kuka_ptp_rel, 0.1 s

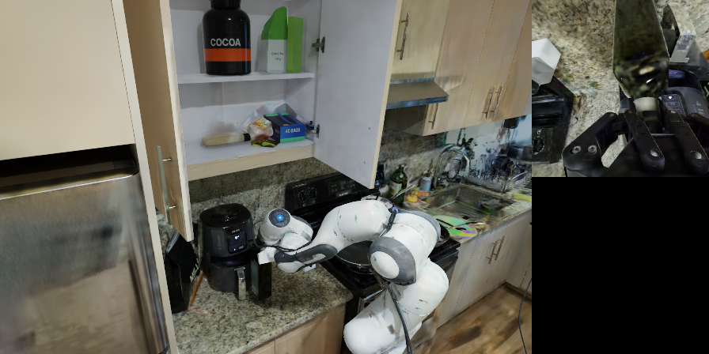R joints -1 -20 18 -145 -33 160 53, 538 147 281, 63 -10 -77, 17 99 1, 31. Camera -436 609 1047, 83 -41 -38, -45 -89 0

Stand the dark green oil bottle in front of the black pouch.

PTP_REL {A1 0.01, A2 -0.05, A3 0.01, A4 0.00, A5 -0.03, A6 -0.06, A7 0.04}
GRIP(0.0)
